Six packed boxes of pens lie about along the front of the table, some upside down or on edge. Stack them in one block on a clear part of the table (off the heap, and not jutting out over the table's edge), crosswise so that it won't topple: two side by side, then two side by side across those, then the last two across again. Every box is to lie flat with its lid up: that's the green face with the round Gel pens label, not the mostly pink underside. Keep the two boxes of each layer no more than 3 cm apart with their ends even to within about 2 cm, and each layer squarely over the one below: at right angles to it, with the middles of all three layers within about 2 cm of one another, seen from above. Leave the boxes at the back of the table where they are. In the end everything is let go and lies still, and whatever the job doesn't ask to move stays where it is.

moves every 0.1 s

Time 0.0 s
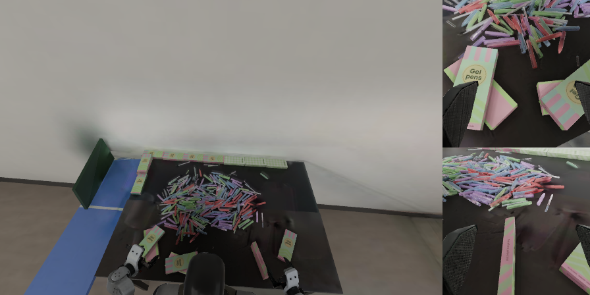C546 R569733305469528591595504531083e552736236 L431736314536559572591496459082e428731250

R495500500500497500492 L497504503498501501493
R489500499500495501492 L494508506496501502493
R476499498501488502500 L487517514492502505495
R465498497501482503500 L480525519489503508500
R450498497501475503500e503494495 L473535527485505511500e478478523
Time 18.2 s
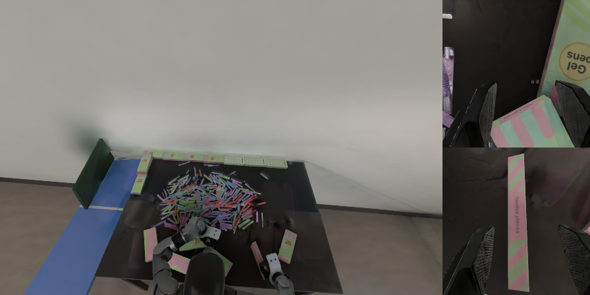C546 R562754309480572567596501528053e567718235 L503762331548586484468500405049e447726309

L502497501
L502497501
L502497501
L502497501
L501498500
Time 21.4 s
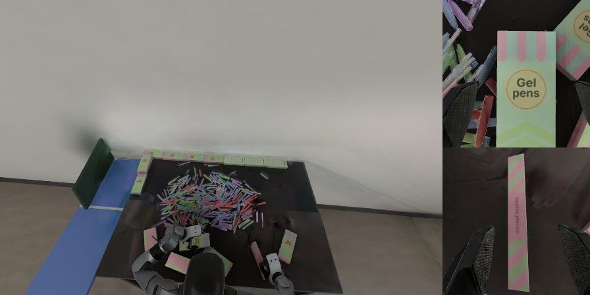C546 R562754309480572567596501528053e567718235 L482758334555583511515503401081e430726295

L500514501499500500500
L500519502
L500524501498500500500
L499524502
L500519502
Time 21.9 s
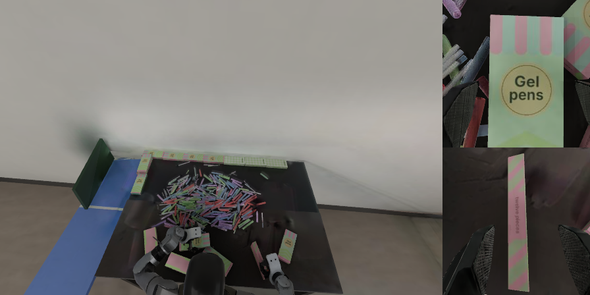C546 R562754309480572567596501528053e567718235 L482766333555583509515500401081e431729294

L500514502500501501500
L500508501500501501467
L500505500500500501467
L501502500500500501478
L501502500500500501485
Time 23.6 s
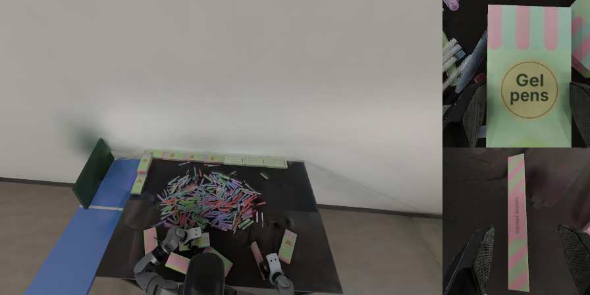C546 R562754309480572567596501528053e567718235 L481767334554584509516501401064e431729294

L501480501
L501483500
L501489500
L501493501
L501495501
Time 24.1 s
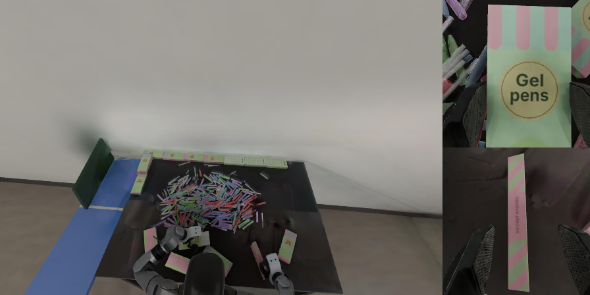C546 R562754309480572567596501528053e567718235 L481763334554584509516501401064e431728295

L501496501
L501496501
L501496501
L501497501
hold
hold
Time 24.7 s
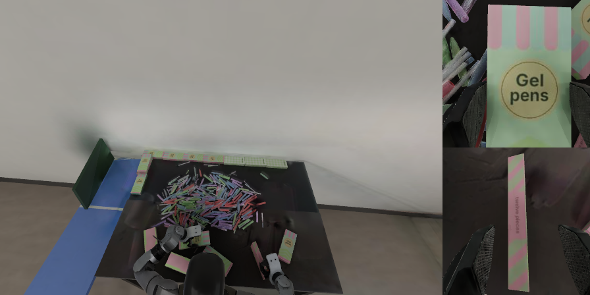C546 R562754309480572567596501528053e567718235 L481762334554583509516501401064e431727296

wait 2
L505500499500503501490
L509500499500505501490
L521502496500511501490
L529504494499516502490
L542505494500522503490
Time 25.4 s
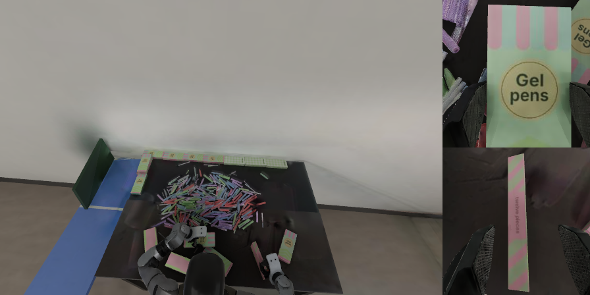C546 R562754309480572567596501528053e567718235 L490761333555583502501502400064e436727301

L549506492499526504490
L554508490499530505490
L554509490499530506490
L547514492500527506490
L541517494500524505490
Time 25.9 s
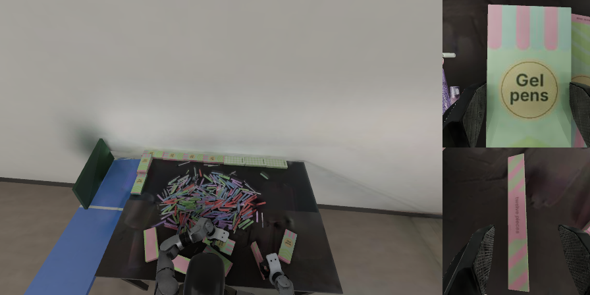C546 R562754309480572567596501528053e567718235 L515762328548585479458502409064e455725312

L528518497500518504490
L521517499500513504490
L510515500500507503490
L504513501501504502490
L501508500
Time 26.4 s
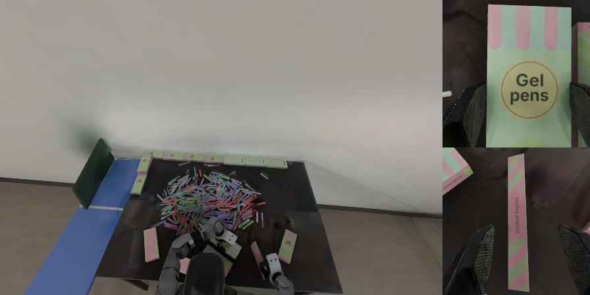C546 R562754309480572567596501528053e567718235 L521767328542586472445500416064e465724313

L501505499
L501503498e501496502
L501503498e501496502
L502502497
L502501499
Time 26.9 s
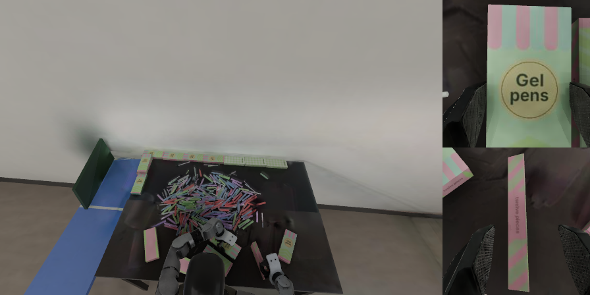C546 R562754309480572567596501528053e567718235 L521768327541587472444500417064e466723313

hold
hold
hold
hold
hold
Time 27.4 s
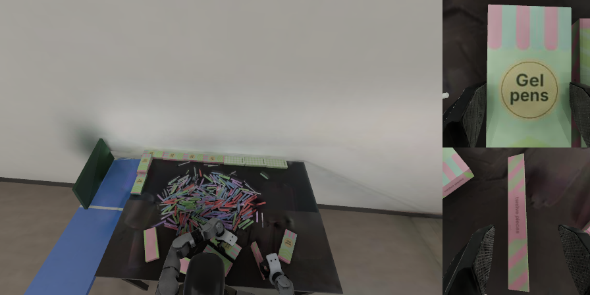C546 R562754309480572567596501528053e567718235 L522768327541587472444500417064e466723314

hold
R499504500 L500502500
R498507500500499501500 L500505500
R498515500 L500509500
R499520500 L500513499
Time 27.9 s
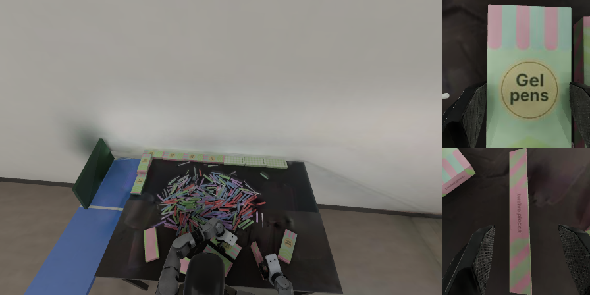C546 R561757309479572566596502528053e566719235 L522770328541587472444500417064e466723313

R498523500 L499513499
R498523500500499500500 L499512500
R499518501 L499508500500500501514
R499513501 L498506500500499501513
R499507501500499500460 L498504499500500501509
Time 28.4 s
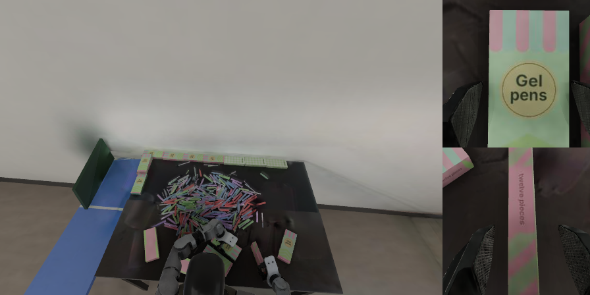C546 R561765309479572566596502529046e565722235 L523772327542587472444500417074e467724313

R499503500500499500460 L498503499
R499500500500499500468 L498498499
R499499501501500499487 L498494499
R499499502501500499487 L498483499499498501500
R499499502501499499487 L497474500499495500500
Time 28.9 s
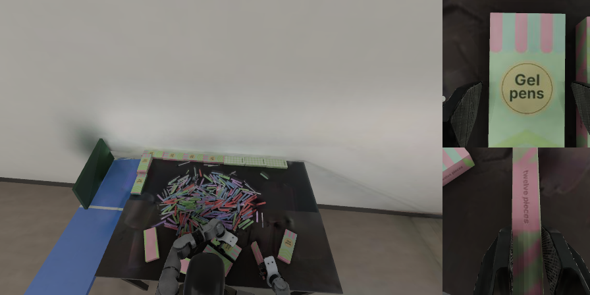C546 R561765309478572566596502529021e565722235 L522770328541587473445500416074e466723313

L495465499497489499508
L495461496495484499508e481485506
L492461496494476500505e481486504
L491465494493471501500
R500495500 L488468497494469505500
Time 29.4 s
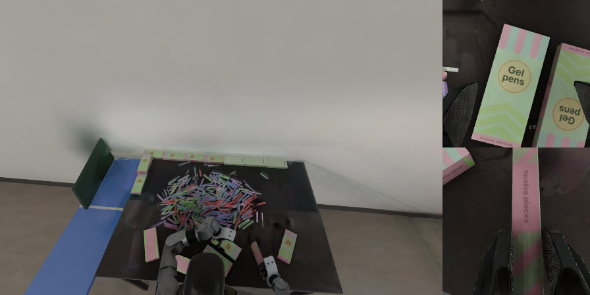C546 R561765309478572565595502530021e565722235 L519754326547586480472494404081e460717316

R500491500 L485468501496470509500
R498481501502499500490 L480468506501473512500
R496475501503498500490 L477468507504476513500
R490471503508495497490 L474467506506481506500
R485470505512491495490 L471468499503484500500
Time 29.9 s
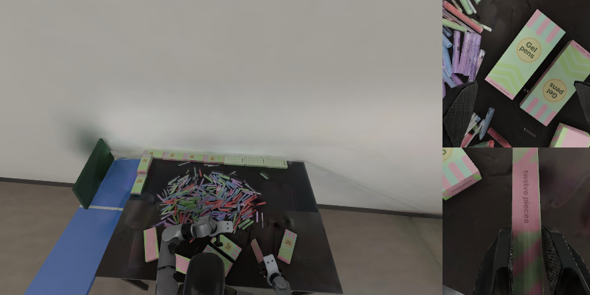C546 R559757310478569569594497534021e565720234 L510739331538592505508502400081e457703318

R477474507518486493490e495493490 L475471493501487487500
R473478510522483490490e494497491 L480467490501489478500
R469483510525481489490 L484469490501491474500
R466485511526480488490 L489470491502493475500e456506475
R465488509526479487490 L494477495502495481500e466498477
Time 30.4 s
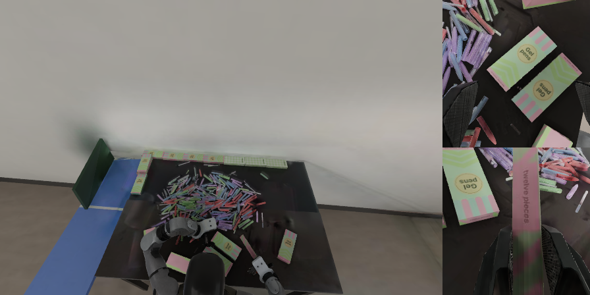C546 R547749314468550581580468551021e563720231 L500728329561578514525497403081e439703312

R465489508526478487490 L497484496501497486500
R465488508526478488490 L502493496499500492500
R464489508526479488490 L500497499499500496500
R464489507525479488490 L500497501
R464490506525479488490 L499499502e495494495
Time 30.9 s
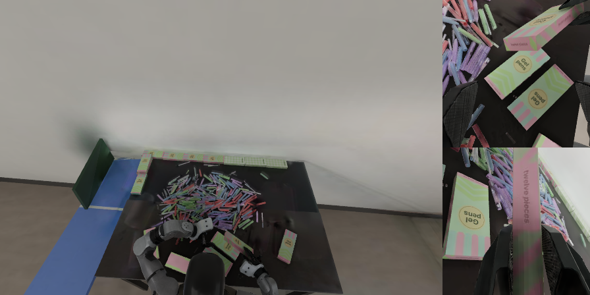C546 R533744319450527582551433553021e562727236 L501725328568572514525495403081e434702308

R465490505525479488490 L498500502e495493495
R465491505524479489490 L498501502
R465491505524479489490
R465491505524479489490
R465491504524479489490
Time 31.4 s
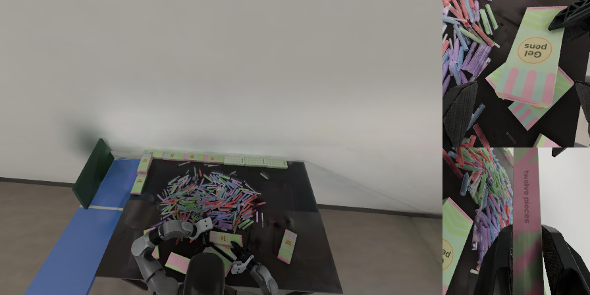C546 R518739324429510569520408534021e564734249 L501725328568572514525495403081e433701307

R466492504523479489490
R471494503520482490490
R475495503517485492490
R482496501511490495490
R487496501508493497490 Le498495497
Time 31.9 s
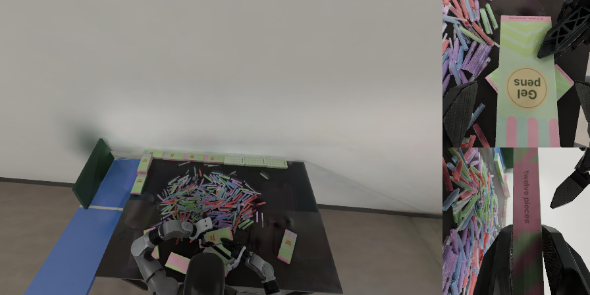C546 R508737326416507553499401511021e565736262 L500725328568572514526495404081e433700307

R493497500504496500490 Le498495497
R496496501502498502490
R498496500 L501500498
R498495500
R498495501
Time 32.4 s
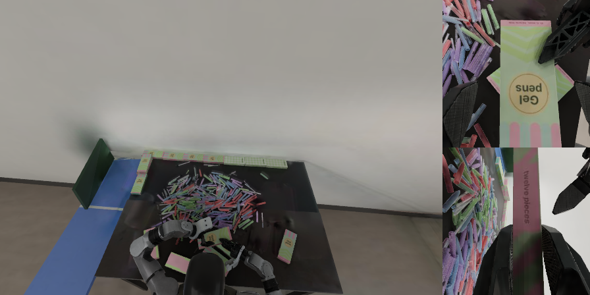C546 R507737326414507551497400508021e565737263 L500725329568572514526495404081e432699306

R498495501
R498496501
R499497500
R500497500
R500498500
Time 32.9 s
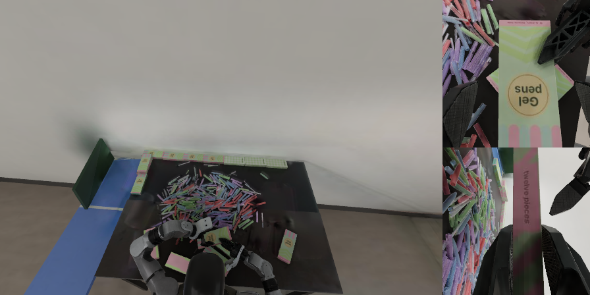C546 R507736326414505551499400508021e565737263 L500725328568572514526495404081e432699306

hold
hold
hold
L501504499500499500500
L501507499
L502514498500498500500
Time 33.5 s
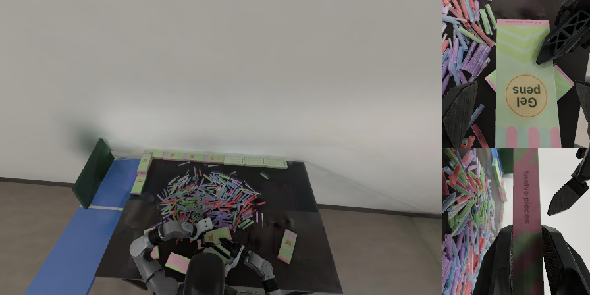C546 R507736326414505551499400508021e565737263 L501726328568572514526494404081e432700306

L501520498500497500500
L502522498
L502522498
L501516500
L501512501
